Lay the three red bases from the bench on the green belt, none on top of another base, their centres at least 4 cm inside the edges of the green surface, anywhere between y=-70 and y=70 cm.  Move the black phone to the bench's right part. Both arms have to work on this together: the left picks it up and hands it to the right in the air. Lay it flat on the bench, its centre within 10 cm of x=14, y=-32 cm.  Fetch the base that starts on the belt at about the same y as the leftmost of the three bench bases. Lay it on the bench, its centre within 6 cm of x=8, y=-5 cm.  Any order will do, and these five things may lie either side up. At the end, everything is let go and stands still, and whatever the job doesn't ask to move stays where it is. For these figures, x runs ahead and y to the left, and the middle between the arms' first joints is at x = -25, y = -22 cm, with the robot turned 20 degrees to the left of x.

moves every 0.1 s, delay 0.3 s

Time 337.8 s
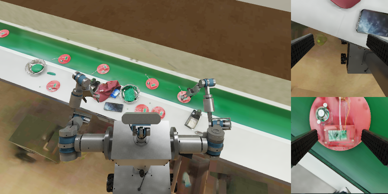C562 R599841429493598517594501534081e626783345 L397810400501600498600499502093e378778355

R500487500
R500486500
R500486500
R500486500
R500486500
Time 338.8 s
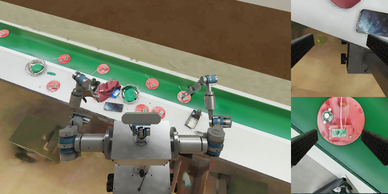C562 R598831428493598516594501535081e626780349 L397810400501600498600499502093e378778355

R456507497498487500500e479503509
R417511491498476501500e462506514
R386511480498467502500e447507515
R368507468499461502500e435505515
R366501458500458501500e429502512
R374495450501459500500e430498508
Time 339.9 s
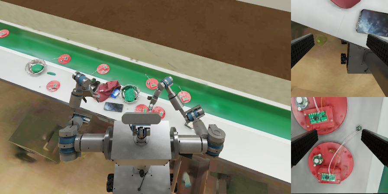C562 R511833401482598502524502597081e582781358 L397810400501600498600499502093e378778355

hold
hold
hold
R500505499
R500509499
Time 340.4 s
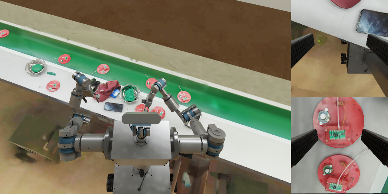C562 R503832397482598502514500599081e576780357 L397810400501600498600499502093e378778355

R501511499
R501511499
R502511499
R502510499
R501509499
R501508499
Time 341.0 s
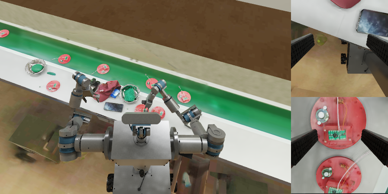C562 R503835397482598503514500599081e577782356 L397810400501600498600499502093e378778355

R501504499500501500465
R500501499500501500465
R500500500500500500475
R500501500500500500484
R500501500500500500484
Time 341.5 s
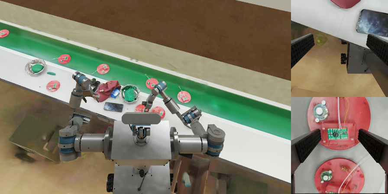C562 R504839396482598503515500599067e578784354 L397810400501600498600499502093e378778355

R500500500500500500484
R500495500
R500490500
R500488500
R500488501
R500488500
R500488500
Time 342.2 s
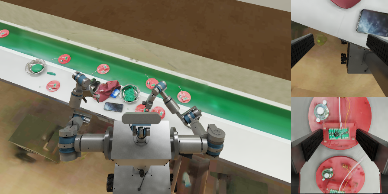C562 R505838396483598502515500599063e578783355 L397810400501600498600499502093e378778355

R500488500
R500488500
R500489501e493497501
R500489501e492497500
R499493500
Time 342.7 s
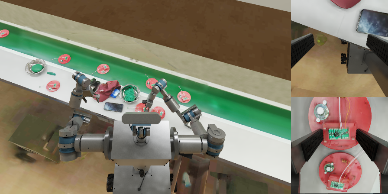C562 R505832396483598502515500599063e577781357 L397810400501600498600499502093e378778355

R499498500
hold
hold
hold
R510502514500507500490e504499502
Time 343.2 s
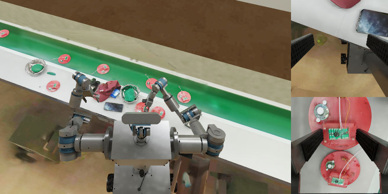C562 R505828395482598502515501599063e575780357 L397810400501600498600499502093e378778355

R536508551499525500490e516496508
R572513588499545499490e530492513
R605516604500556499490e539489515
R623515596501557500490e542489513
R615512572501548500490e537489510
R577507539501530499490e524492506
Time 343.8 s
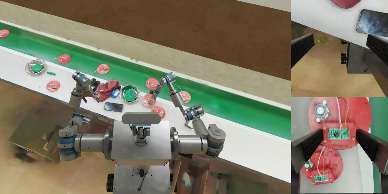C562 R526832421485599509558502581063e582778361 L397810400501600498600499502093e378778355

R531503513500511499490e509497502
R506500503
hold
hold
hold
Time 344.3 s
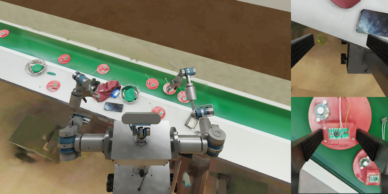C562 R565837447494599516594500534063e596774364 L397810400501600498600499502093e378778355

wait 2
R500505500
R500509500
R500508500
R500507499
R500508500
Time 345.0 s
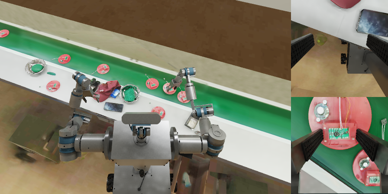C562 R565837448494598516594500534063e596774364 L397810400501600498600499502093e378778355

R500508500
R500505500
R500504499e493504497
R500504499e493504496
R499503499500500501520
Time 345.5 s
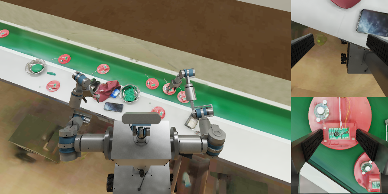C562 R565840448493598517594500534063e595775364 L397810400501600498600499502093e378778355

R500501500500500500520
R500500500500500500517
hold
R500495500
R500490500
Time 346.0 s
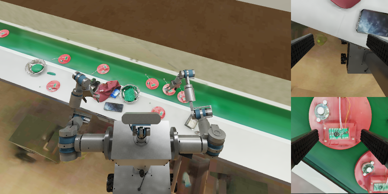C562 R565842448494598516594500535079e594776363 L397810400501600498600499502093e378778355

R500487500
R500487501e493497503
R500492501e493498501
R499498500
hold
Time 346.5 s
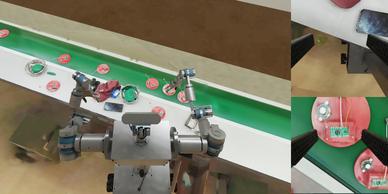C562 R565839447494599516594500535081e594776363 L397810400501600498600499502093e378778355

hold
R489501507502500500500e494499501
R461502522507500502500e479498501
R430502536512499504500e464498499
R413498540515498506500e458496498
R415494533514498506500e461496496
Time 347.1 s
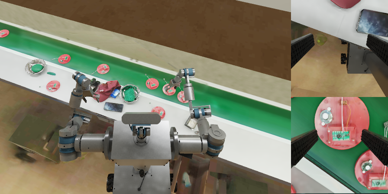C562 R561837450493598519594500534081e590775363 L397810400501600498600499502093e378778355

R441495519510499504500e474497496
R475497506504499502500e489500497
R496500500
hold
hold
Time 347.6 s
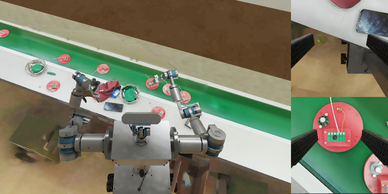C562 R525835465484591539593501536081e573773363 L397810400501600498600499502093e378778355

hold
R500504500
R500507499
R500509498
R500510498
R500510498
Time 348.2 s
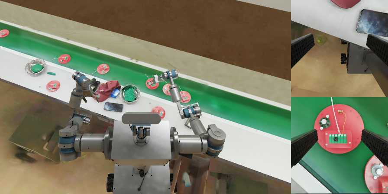C562 R525836466483590539593501537081e573773362 L397810400501600498600499502093e378778355

R500509498
R500508499
R500508499
R500504499500500500465
R501501499500500500465
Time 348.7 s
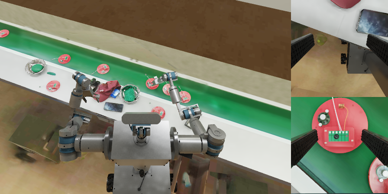C562 R524840465483590539593502536081e573775361 L397810400501600498600499502093e378778355

R501500500500500500475
R500501500500500500483
R500500500500500499483
R500500500500500500483
R500495500
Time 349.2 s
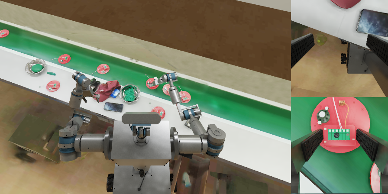C562 R524842465483590539593501536063e573776360 L397810400501600498600499502093e378778355

R500490500
R500488500
R500487500
R500486500
R500487500
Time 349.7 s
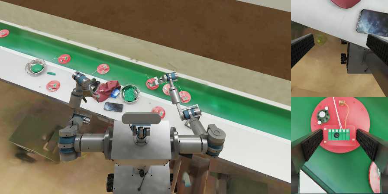C562 R525841464484591539593501537063e573775360 L397810400501600498600499502093e378778355

R499487501
R499487501
R500487500
R500487500
R500492501
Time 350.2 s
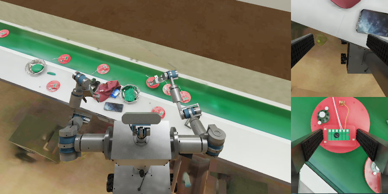C562 R525834464484591539593501537063e573774362 L397810400501600498600499502093e378778355

R500497501
hold
hold
hold
R495499495500498500490e500502499
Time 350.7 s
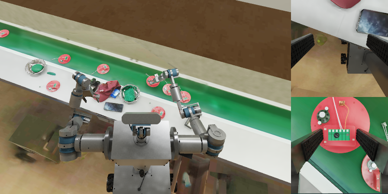C562 R525830464484591539593501537063e573773363 L397810400501600498600499502093e378778355

R482496482500490500490e503507495
R467494462501480500490e508515490
R455494438501471501490e512521485
R449496415500463500490e514524481
R450500397500458499490e514523480
R458503386499457499490e515523479
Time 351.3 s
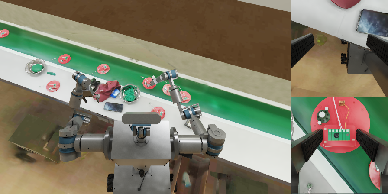C562 R517827457478590537586501551063e574775361 L397810400501600498600499502093e378778355

R471505388499461499490e514520480
R484504409499469500490e511515484
R493503442499480500490e507509490
R498502477500493500490e502503496
R500501496
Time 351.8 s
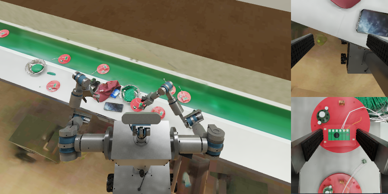C562 R493826399458590511523499597063e582787351 L397810400501600498600499502093e378778355

hold
hold
hold
hold
hold
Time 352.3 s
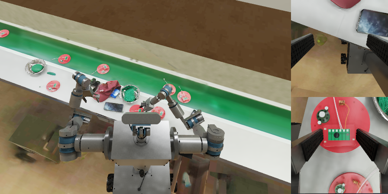C562 R492827389457590505512500599063e584789348 L397810400501600498600499502093e378778355

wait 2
R500505500
R500510500
R500512500
R500513500
R500507499
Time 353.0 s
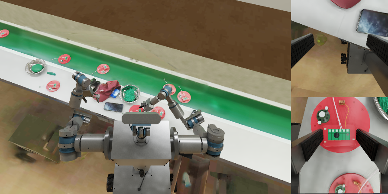C562 R492828389457590506512500599063e584790348 L397810400501600498600499502093e378778355

R500507499
R500509500
R501508500
R500507500
R500507500
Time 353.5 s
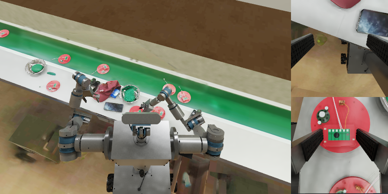C562 R492832388457590506512500599063e585791346 L397810400501600498600499502093e378778355

R500507500
R500505500
R500504500
R500504500
R501503500500500500520
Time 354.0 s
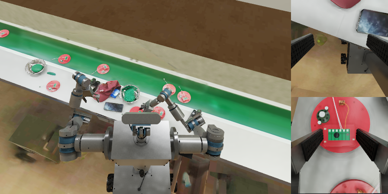C562 R492836388457590505512500599063e586792344 L397810400501600498600499502093e378778355

R501501500500500500520
R500500500500500500517
hold
R500494500
R500489500
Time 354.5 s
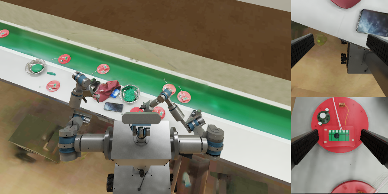C562 R492838389457590505512500599079e586793343 L397810400501600498600499502093e378778355

R500487500
R500487500
R500492500
hold
hold
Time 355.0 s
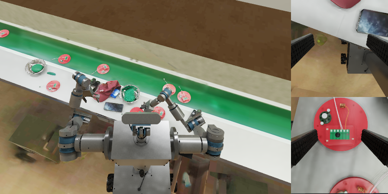C562 R493835388458590505512500599081e586792344 L397810400501600498600499502093e378778355

hold
R513501502499502499500e507500500
R547501506498507497500e528503496
R585502507497512495500e550505490
R605501503498514493500e563504484
R599500497499513492500e558500483
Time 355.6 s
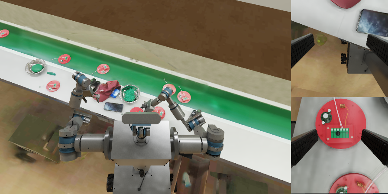C562 R494833388458590505513501599081e586792345 L397810400501600498600499501093e378778355

R568500495500509493500e539498487
R528500498500504497500e516499495
R506500500
hold
hold
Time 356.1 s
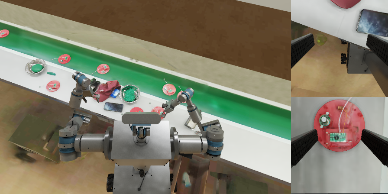C562 R539833390471595511534500594081e613793339 L397810400501600498600499501093e378778355

hold
R500505500
R500510499
R500507499
R500507500500499500500
R501509500
R501508500
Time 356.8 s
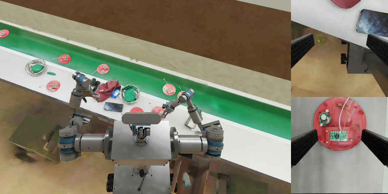C562 R539834389470595511534500594081e614793337 L397810400501600498600499501093e378778355

R500507500
R500507500
R500504500500499500465
R500501500500499500465
R501500500500500500475
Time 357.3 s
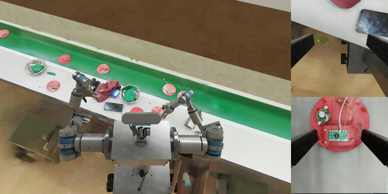C562 R539838389470595511534500594081e615794335 L397810400501600498600499501093e378778355

R501500500500500500483
R500500500500500500483
R500500499500500500483
R500495500
R500490500
R500489500
R500488500
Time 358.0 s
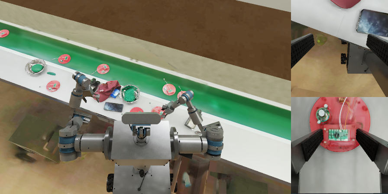C562 R540839389470595511533500594063e615794335 L397810400501600498600499501093e378778355

R500488500
R500488500
R499493500
R499498501
R500499500
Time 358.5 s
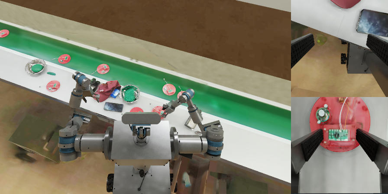C562 R540834389471595510533500594063e614793337 L397810400501600498600499501093e378778355

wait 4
R499500505500502500490e497499503
R495499520500506501490e491498508
R491498539500511502490e485496514
R488497555500516503490e478493519
R487497564501520504490e473491522
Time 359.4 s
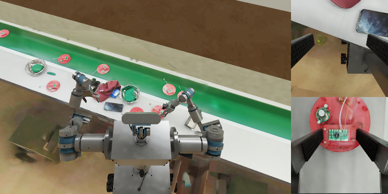C562 R540833391470595511535501594063e612792340 L397810400501600498600499501093e378778355

R486498569500522503490e469489523
R487500569499522502490e465485526
R487502566500521501490e464482524
R488506559499520500490e464481522
R489508549499518499490e464479520
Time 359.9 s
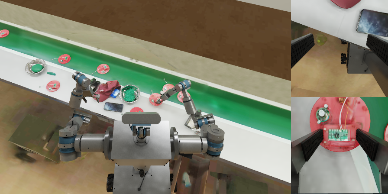C562 R534832422471594520565504576063e599787350 L397810400501600498600499501093e378778355

R489508539499515498490e467480516
R491509530499512497490e470480514
R492507522500509496490e475483510
R493506514500506497490e482487507
R496503508500503498490e489492504
